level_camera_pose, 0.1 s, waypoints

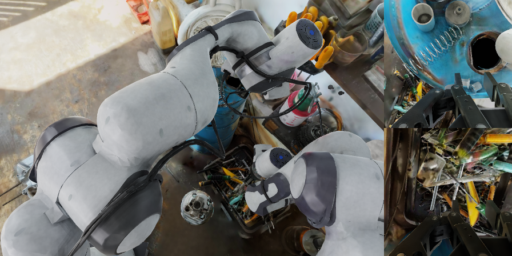R 244 1064 200, -3 100 4, -73 0 -69, 39. L 154 710 425, -23 95 21, 54 -6 84, 33. Camera 1286, -1 93 37, 100 1 0
R561766300497600504427500431039 L539678356477595521554494584033

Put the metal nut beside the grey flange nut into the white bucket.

R561766300496600504428500431039 L538681357478595521554494584034
